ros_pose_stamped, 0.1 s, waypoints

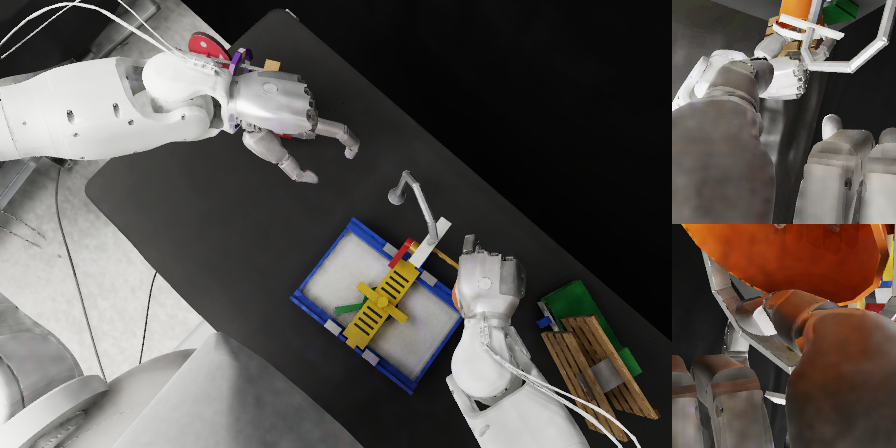R 507 -60 168, 46 10 -88, -77 -45 -45, 0, tips -32 -99 184, -35 -105 191, -19 -80 96, 0 -82 92, 20 -87 81. L 427 197 312, 6 -67 -74, 92 -26 31, 51, tips -48 71 199, -46 131 200, -17 78 100, 1 80 93, 21 83 84. Camera 261 25 998, 15 14 -98, 68 -73 0
right_pose: {position: {x: 0.5065, y: -0.0603, z: 0.1676}, orientation: {x: -0.834, y: 0.497, z: -0.177, w: 0.163}}
right_gripper: {position: 0.0000}
right_thumb: {thumb_x: -0.0325, thumb_y: -0.0988, thumb_z: 0.1837}
right_index: {index_x: -0.0353, index_y: -0.1055, index_z: 0.1909}
right_middle: {middle_x: -0.0192, middle_y: -0.0797, middle_z: 0.0963}
right_ring: {ring_x: 0.0002, ring_y: -0.0822, ring_z: 0.0925}
right_little: {little_x: 0.0201, little_y: -0.0874, little_z: 0.0809}
left_pose: {position: {x: 0.4275, y: 0.1971, z: 0.3122}, orientation: {x: 0.773, y: 0.520, z: -0.177, w: 0.317}}
left_gripper: {position: 0.0507}
left_thumb: {thumb_x: -0.0481, thumb_y: 0.0714, thumb_z: 0.1990}
left_index: {index_x: -0.0462, index_y: 0.1311, index_z: 0.1996}
left_middle: {middle_x: -0.0167, middle_y: 0.0784, middle_z: 0.1004}
left_ring: {ring_x: 0.0011, ring_y: 0.0799, ring_z: 0.0928}
left_little: {little_x: 0.0208, little_y: 0.0826, little_z: 0.0844}

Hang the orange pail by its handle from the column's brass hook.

right_pose: {position: {x: 0.5079, y: -0.0607, z: 0.1645}, orientation: {x: -0.833, y: 0.498, z: -0.179, w: 0.162}}
right_index: {index_x: -0.0356, index_y: -0.1065, index_z: 0.1914}
right_little: {little_x: 0.0200, little_y: -0.0875, little_z: 0.0808}
left_pose: {position: {x: 0.4274, y: 0.1969, z: 0.3121}, orientation: {x: 0.773, y: 0.520, z: -0.176, w: 0.317}}
left_gripper: {position: 0.0522}
left_thumb: {thumb_x: -0.0481, thumb_y: 0.0715, thumb_z: 0.1990}
left_index: {index_x: -0.0458, index_y: 0.1302, index_z: 0.1995}
left_ring: {ring_x: 0.0012, ring_y: 0.0797, ring_z: 0.0929}
